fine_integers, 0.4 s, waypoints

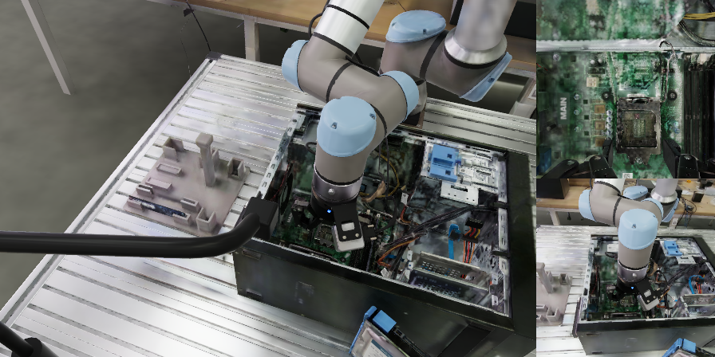R 488 -55 43, -3 0 -100, -3 100 0, 55. Camera 929 -8 721, -61 -23 -76, -35 94 0
48760,-5531,4317,470,-31108,-59,5543

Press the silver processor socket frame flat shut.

48321,-5433,5542,481,-31284,-71,5601
